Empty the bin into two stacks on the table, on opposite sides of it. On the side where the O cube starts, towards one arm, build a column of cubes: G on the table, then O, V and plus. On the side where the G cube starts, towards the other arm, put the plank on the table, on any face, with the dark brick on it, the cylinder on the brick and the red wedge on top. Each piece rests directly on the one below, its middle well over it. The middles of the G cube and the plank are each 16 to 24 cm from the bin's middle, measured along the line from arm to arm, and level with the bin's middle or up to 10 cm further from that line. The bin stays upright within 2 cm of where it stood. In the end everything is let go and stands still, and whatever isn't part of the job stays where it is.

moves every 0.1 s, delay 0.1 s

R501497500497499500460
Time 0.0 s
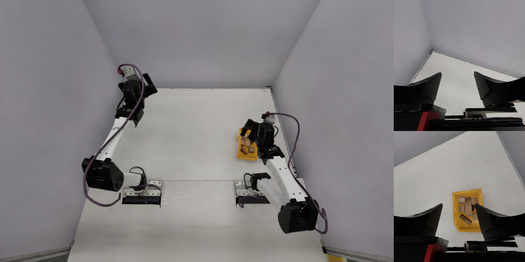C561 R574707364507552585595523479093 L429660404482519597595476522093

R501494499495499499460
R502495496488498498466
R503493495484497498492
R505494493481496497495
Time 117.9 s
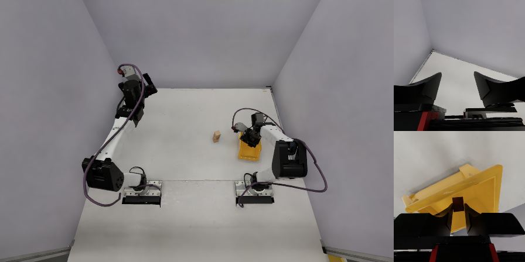C561 R583734359493597523550483585031 L429660404482520596595476522093

R500424495
R505431490496503500490
R509436489492505500490
R522457497493511500490
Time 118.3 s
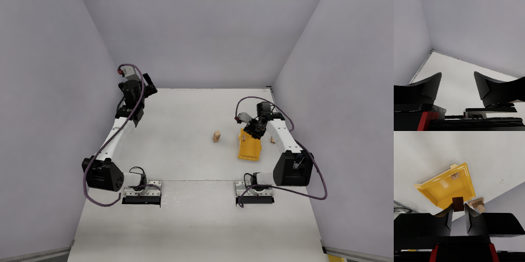C561 R584712361493596528551479584031 L429660404482520596595476522093

R532477503495516500490
R533495503496517500490
R536499507497519500490
R537495514500520499490
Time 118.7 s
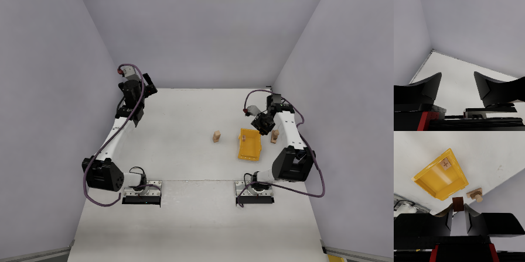C561 R593706362496597524562484576031 L429660404482520596595476522093

R532492516502517499490
R535493518503519498490
R537494519504520499490
R532493520504517498490
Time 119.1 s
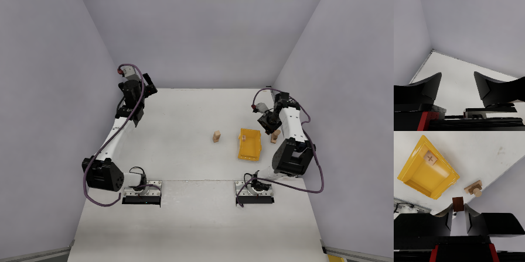C561 R602708364500598522575486565031 L429660404482520596595476522093

R537494522505519498490
R538494522504520498490
R533493520505517498490
R536494521505519498490
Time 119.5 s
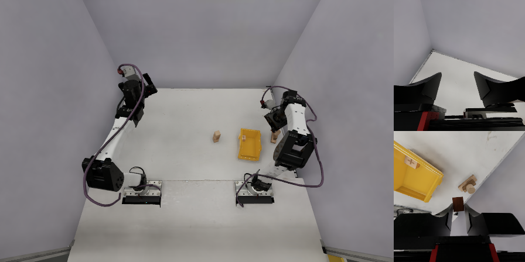C561 R613709368504598521585486550031 L429660404482520596595476522093

R534495519504518498490
R533494520504517498490
R526501515503516498490
R516505509502513498490
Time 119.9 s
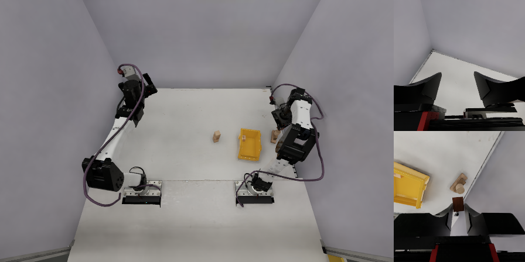C561 R622711372507598521592485535031 L429660404482520596595476522093

R510507506502511499490
R509508506502510499490
R508509504501509499490
R507510502500506499490
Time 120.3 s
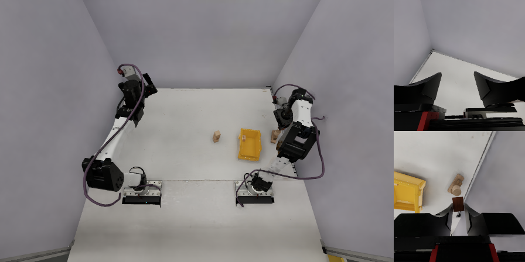C561 R624713373509597521595485527031 L429660404482520596595476522093

R505510502500504499490
R505508502501503499490
R504507503
R503507504502501500490
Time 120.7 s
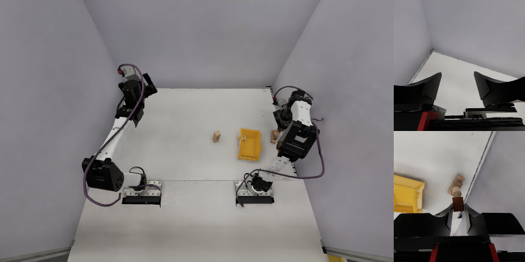C561 R625716373509598520596486524031 L429660404482520596595476522093

R503504505
R503502504
R503501504
R503500503
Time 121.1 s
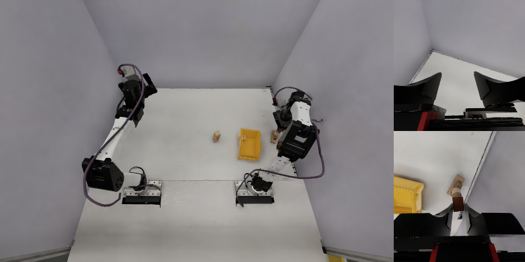C561 R625718373510597520596486524031 L429660404482520596595476522093

R502501503
R502500503
R502500503
R502500502
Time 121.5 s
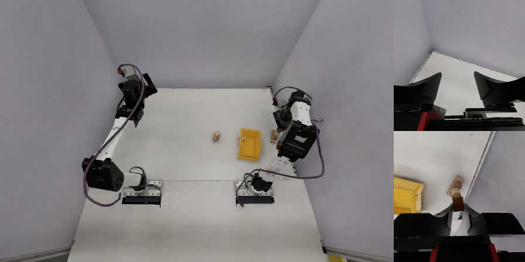C561 R625718374510597521596485524031 L429660404482520596595476522093

R501499502
R501498502
R500498502
R500498502
R500498501
R500498502
R500498501
R501498501
R499502502
R498506502499500500490
R497509502
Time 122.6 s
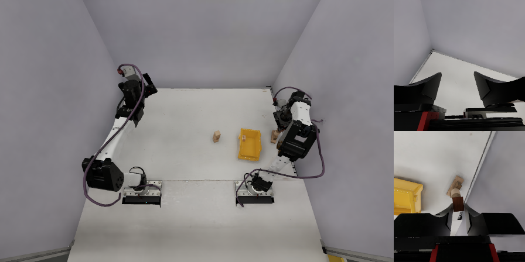C561 R626718374510597521596485523031 L429660404482520596595476522093

R496513500
R496511500
R496509498
R496508496497499500490
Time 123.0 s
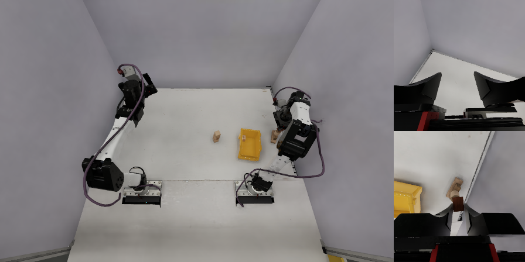C561 R626719375510597522596485522031 L429660404482520596595476522093

R496508495497499500490
R495508495497499500490
R496507495497499500490
R497506498
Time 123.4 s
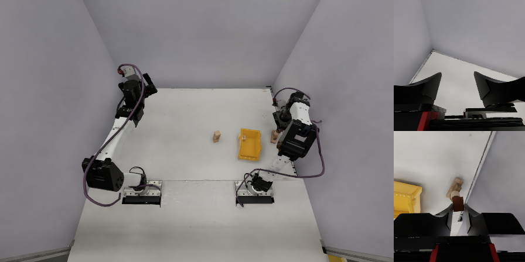C561 R626721374510597521596486522031 L429660404482520596595476522093

R498504500
R499504500
R500503500
R500502500500500500517
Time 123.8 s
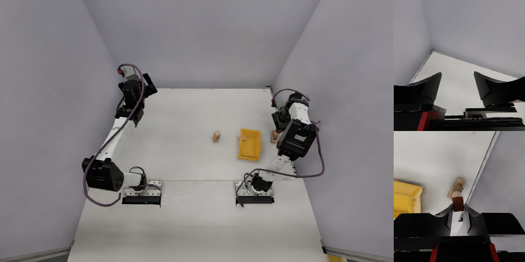C561 R625722374509598520596486523031 L429660404482520596595476522093

R500501500500500500517
R500501500500500500515
hold
hold
